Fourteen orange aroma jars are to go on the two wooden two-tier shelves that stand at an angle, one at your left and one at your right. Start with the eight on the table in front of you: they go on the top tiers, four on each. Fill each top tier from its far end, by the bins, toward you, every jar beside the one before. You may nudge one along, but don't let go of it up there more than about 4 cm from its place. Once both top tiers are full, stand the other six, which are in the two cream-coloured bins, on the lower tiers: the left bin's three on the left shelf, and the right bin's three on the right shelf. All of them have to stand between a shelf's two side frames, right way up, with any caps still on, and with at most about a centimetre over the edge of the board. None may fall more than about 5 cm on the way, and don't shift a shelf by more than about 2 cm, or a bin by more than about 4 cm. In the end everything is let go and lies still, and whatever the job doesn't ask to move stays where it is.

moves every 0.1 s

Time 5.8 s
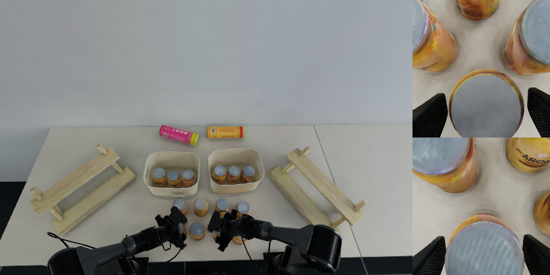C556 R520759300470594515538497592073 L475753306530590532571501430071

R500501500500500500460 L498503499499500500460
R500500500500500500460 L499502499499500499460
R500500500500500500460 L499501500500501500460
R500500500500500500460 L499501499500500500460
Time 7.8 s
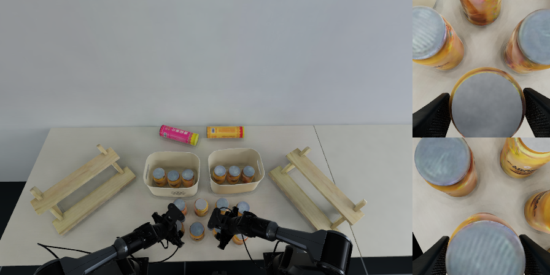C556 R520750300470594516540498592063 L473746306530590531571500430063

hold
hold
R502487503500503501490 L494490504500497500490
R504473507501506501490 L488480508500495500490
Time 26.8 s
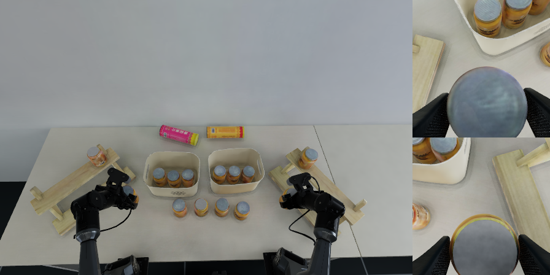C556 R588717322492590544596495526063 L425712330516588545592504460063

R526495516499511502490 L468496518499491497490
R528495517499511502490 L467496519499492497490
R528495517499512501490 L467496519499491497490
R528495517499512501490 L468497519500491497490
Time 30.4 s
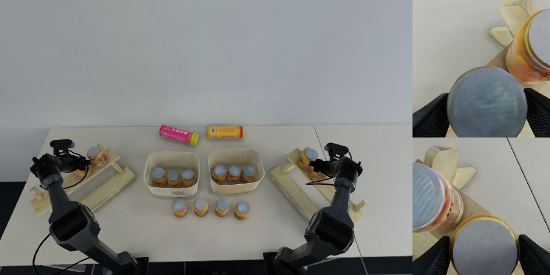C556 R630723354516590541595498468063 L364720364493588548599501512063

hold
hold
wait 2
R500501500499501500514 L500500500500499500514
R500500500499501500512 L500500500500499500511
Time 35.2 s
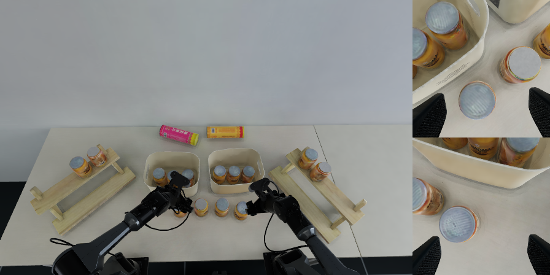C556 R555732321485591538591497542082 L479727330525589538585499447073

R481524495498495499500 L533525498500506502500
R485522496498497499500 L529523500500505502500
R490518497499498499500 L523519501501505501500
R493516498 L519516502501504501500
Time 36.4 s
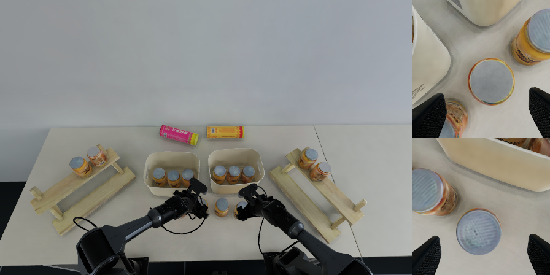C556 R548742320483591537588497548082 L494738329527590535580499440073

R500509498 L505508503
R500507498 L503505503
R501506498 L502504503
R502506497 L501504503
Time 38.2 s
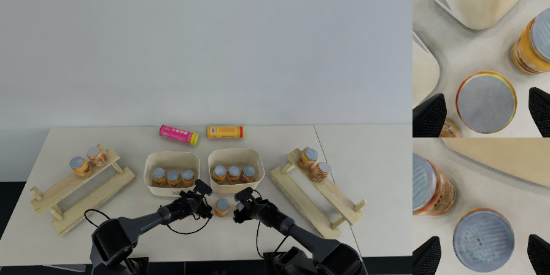C556 R546753321484592535587497549082 L499748332527589535578500438073

R497515505 L499520501
R498510503 L498515500
R499508502 L497512499
R499504501500500501489 L496508499
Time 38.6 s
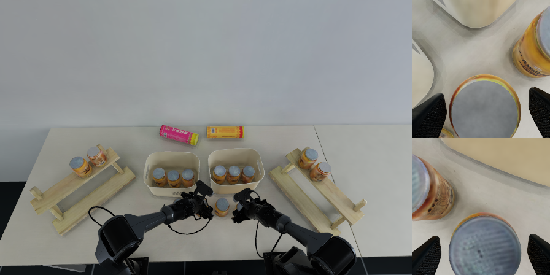C556 R546757322483592535587497549080 L500752332528589535578500438073

R499502501500500501489 L495506498
R500500501500500500494 L495504498
L495504498
L495504498
L495504498
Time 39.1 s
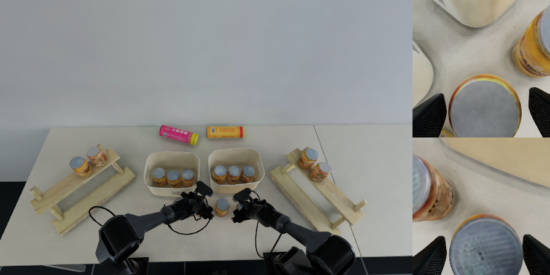C556 R545757322483592535587497549072 L500753332528589535578500438073

R500500500500500500460 L495503498499500501460
R500500500500500500460 L497502499499500501460
R500500500500500500460 L498501499500500501460
R500500500500500500460 L498501499500500501460
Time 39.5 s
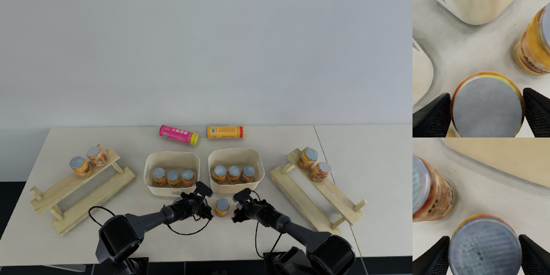C556 R545757322483592535587497549063 L499753332527590535578501438063

R500500500499500500460 L498501499500500500460
R500491500 L498493499
R500483499 L498484499
R503473500500501501490 L498474498
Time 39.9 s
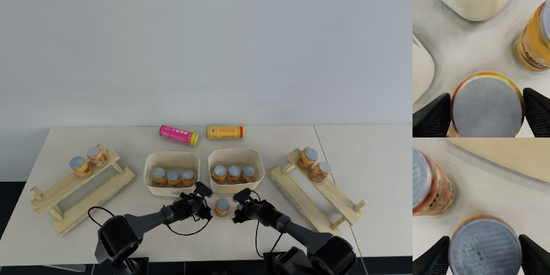C556 R546756320485593532587497550063 L498753331525591534578501437063

R504465504502502502490 L500464499500499499490
R502471506503502502490 L505467503502499497490
R500481506503501502490 L508474505503499496490
R499489505503501502490 L508482505503500496490
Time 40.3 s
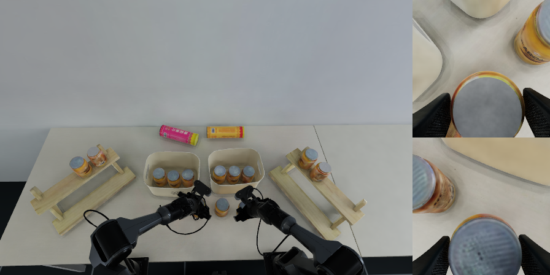C556 R547750320485594532587497549063 L496748330523592533579502438063

R498490505503500502490 L508485506503500496490
R498490506504500502490 L508485506503500496490
R498490506504500502490 L508485506503500496490
R498492505503501502490 L507487505502500496490
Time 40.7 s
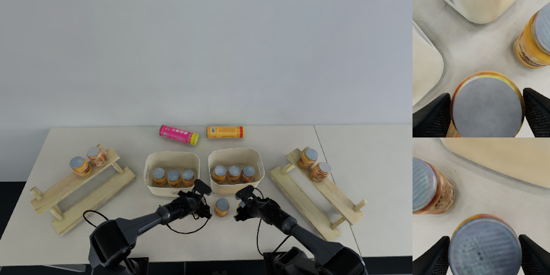C556 R547749321484593533587497549063 L497746331525591534579501438063

R498495504 L505492503
R499497502 L502496501
R499499501
hold
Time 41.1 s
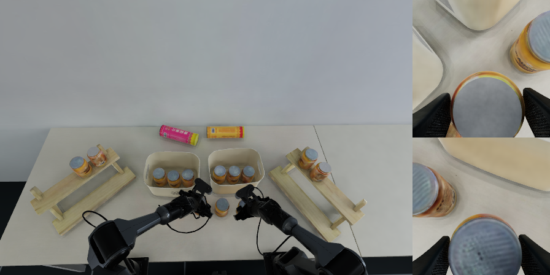C556 R547748321484592534588497548063 L498744331527590535579500438063

hold
hold
R504492501 L497486499501498500490
R509485501501501500490 L494473498501497500490
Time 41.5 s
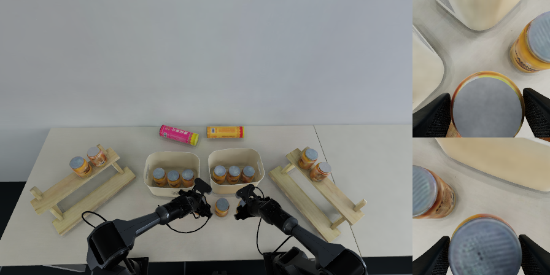C556 R547747322484592536588498547063 L497742331526590535579501439063

R514481501500502499490 L488464497501495500490
R517482499499503499490 L483462496501494500490
R516485498498503499490 L481467495500494500490
R518485498498504500490 L476471496500493500490
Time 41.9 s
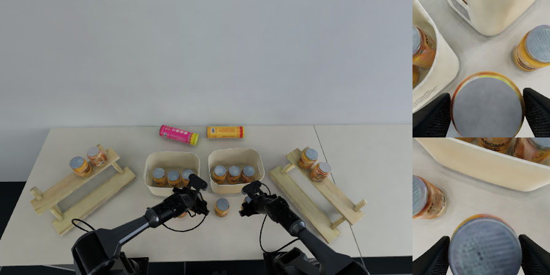C556 R552740323485592537590497543063 L493729330525589538582501443063

R520484498498504500490 L471473496500492500490
R522484499499504500490 L466476498500491500490
R523484499499504499490 L464478499500491500490
R523486499498504499490 L462482499500491500490
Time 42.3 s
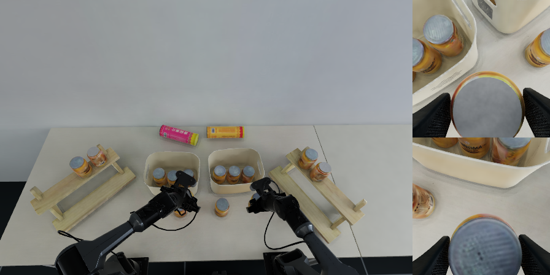C556 R560734324488592538593497537063 L482719329523588542587501451063

R524486498498505500490 L461485499499492500490
R524487498498505500490 L459489499499493501490
R524487499499504500490 L458493499499493502490
R523488499499504500490 L457495500499493502490
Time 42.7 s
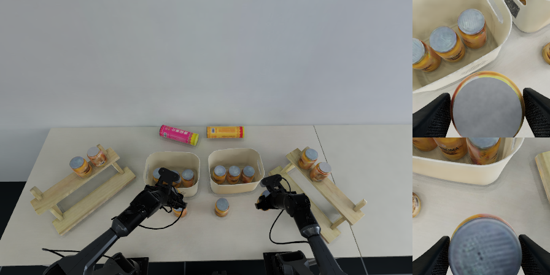C556 R568729324491592539595497531063 L468713329520587544591500459063

R523488500499504500490 L457496500499493501490
R524489500499505501490 L458497501499494501490
R524489500499505501490 L458498501499494501490
R524489500499505501490 L459499501499494501490
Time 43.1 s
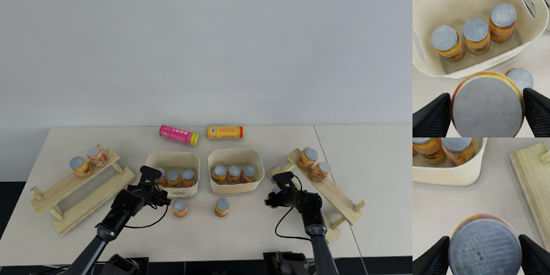C556 R577725325494592540597497523063 L453710330516587547594501467063

R523490500498504501490 L459499501499494501490
R523491500498504501490 L459500501499494501490
R523492501498504501490 L459501502499495501490
R524494501498505501490 L459501503499495500490
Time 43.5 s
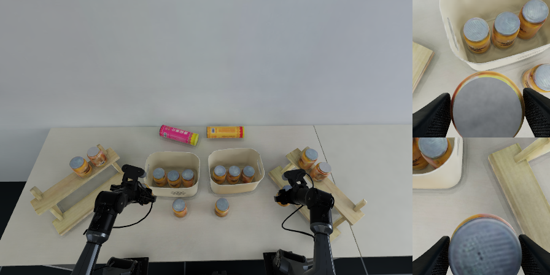C556 R586721326497591541599496516063 L438709331511587548597502475063

R524495501498505502490 L460501503499495500490
R524495502498505502490 L461500504499495500490
R523495502498504502490 L461499505499495500490
R523496503498504502490 L461499507499495499490
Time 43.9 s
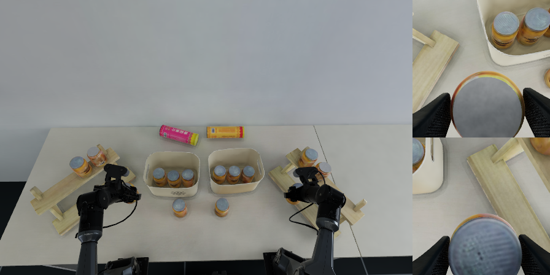C556 R595718327501591541600495509063 L424707332507587549598502482063

R524496503498505502490 L460501508499495499490
R524497503498505502490 L460503508499495499490
R524496503498505502490 L460503508499495499490
R524497504498505503490 L461503508499495499490
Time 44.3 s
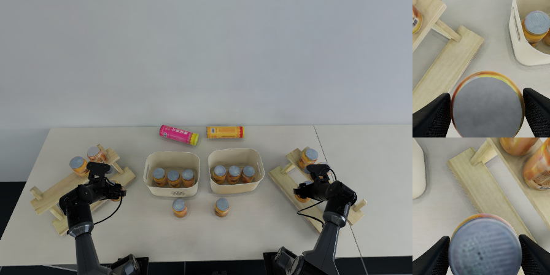C556 R605715328504591540600495501063 L410707333503587550599503489063

R524498504499505503490 L461503509499495498490
R524498504499505503490 L461504509499494498490
R524499504499505502490 L460504510499494498490
R525499505499505502490 L460505510499495498490
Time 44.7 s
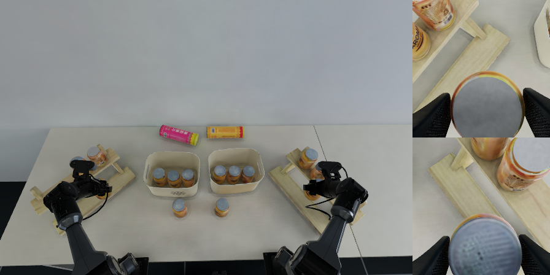C556 R614713329507591540600495493063 L396707336499587550600503496063

R525500505499505503490 L460505510499495498490
R525501505499505503490 L461506510499495498490
R525502506499505503490 L461507511499495498490
R524503506499505503490 L461508511499495498490
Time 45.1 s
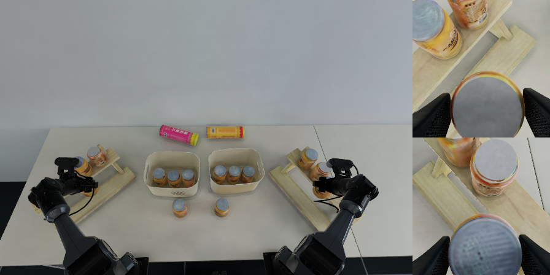C556 R623712331510591539599495486063 L382708338496587549600503502063

R524504507499505503490 L460508512500495497490
R525507507499505503490 L460509513500495498490
R525508508499506502490 L461509514499495498490
R524511509499506502490 L462509515498495498490
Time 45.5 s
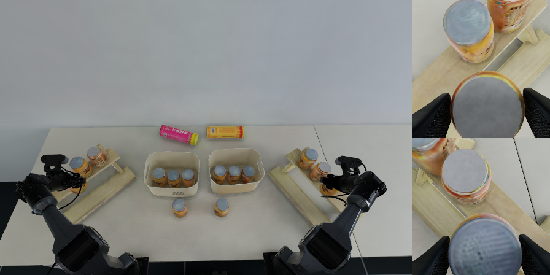C556 R632714333511592538598496480063 L368709343494587548600503507063

R524513510500506502490 L461509515498495498490
R520515509500504501490 L464512514497496498490
R515515508 L470513513497497498490
R510513507500502501490 L476513511497497498490
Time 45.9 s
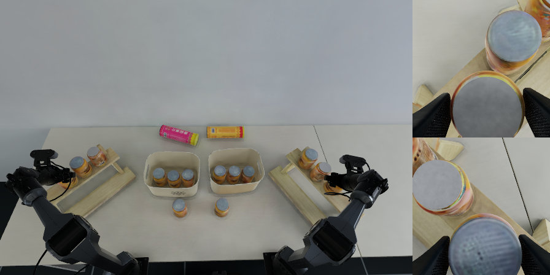C556 R638718336512592537597497476063 L356712348492588547599504510063

R506512506 L483514509497497498490
R504511505 L488514507497498498490
R502510504 L492514506497498498490
R500511503 L494513505498499498490
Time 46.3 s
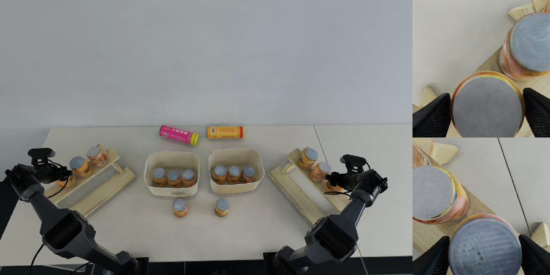C556 R640719337514592538597496475063 L352715350492589545599503511063

R498510502 L496510503
R497510503 L498510504
R497510503 L499510504
R498511504 L499511505499499499490
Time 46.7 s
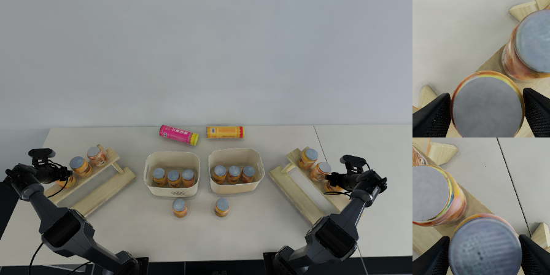C556 R640721338514592538597496474063 L351716351492589544599503511063

R498512504 L499513506
R497511503 L500512505
R496509502 L500509503
R496507502 L501508502
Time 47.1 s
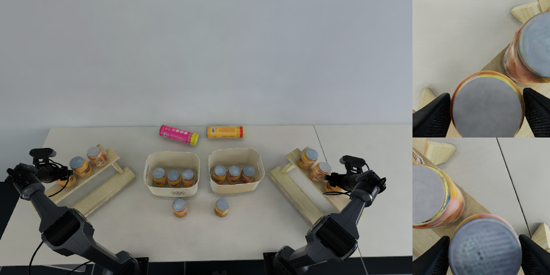C556 R641722338514592538596496474063 L351718352492589544599503511063

R496506502 L501508501
R496506502 L501508501
R496506502 L501508501
R496505502 L501507501
R497503501 L501505500
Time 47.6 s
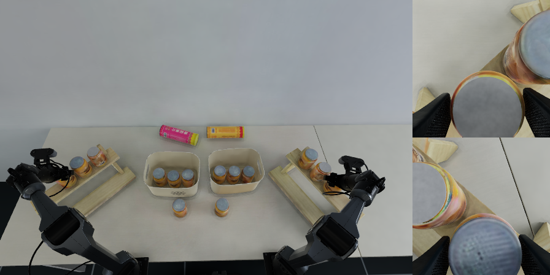C556 R640723338513592537597497474063 L351719352493590544599502512063

R498501501 L501502500
hold
hold
hold
R500500500500500500514 L500500500499500500514
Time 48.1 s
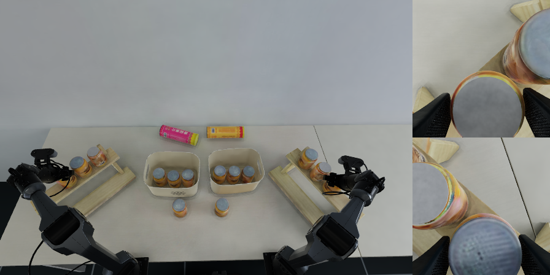C556 R640723338512592537597498474064 L351720352493590543599502512063

R500500500500500500511 L500500500499500500511
R500500500500500500509 L500499500500500499509
hold
hold
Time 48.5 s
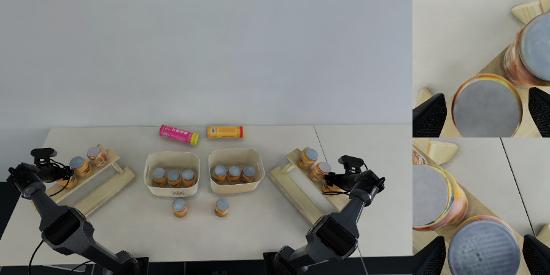C556 R640723339513592538597497474073 L351719352492590544599502512073

L501502499
R499488496 L501490496501500500500
R498476493 L502478493502500502500
R493469490 L506472491504500502500
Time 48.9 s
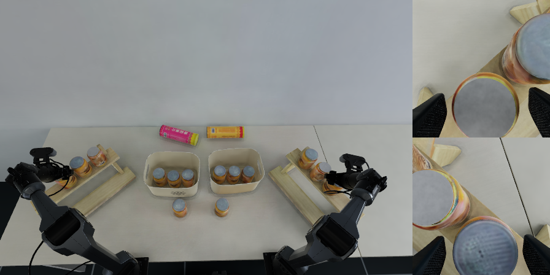C556 R639719339512592538597498475073 L351716352492589544599503512073

R488467488500499500500 L509469490506500502500
R478475487501496499500 L520479488507499500500
R469483487502494499500 L531492486508499497500
R462492488502492500507 L538501485509501498506
